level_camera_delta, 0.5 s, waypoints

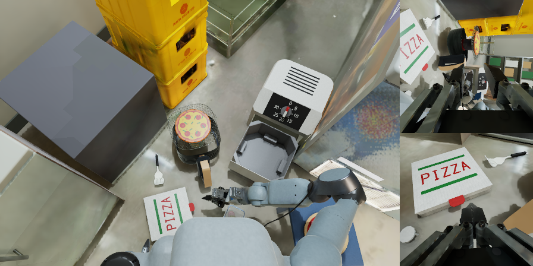R 5 1337 198, -78 62 5, 8 3 100, 0. L -203 1107 -1, 17 31 94, 8 -95 30, 30. Camera 1449, -1 93 37, 100 1 0

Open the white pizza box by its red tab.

R521540477503481507500 L500500500500500500499
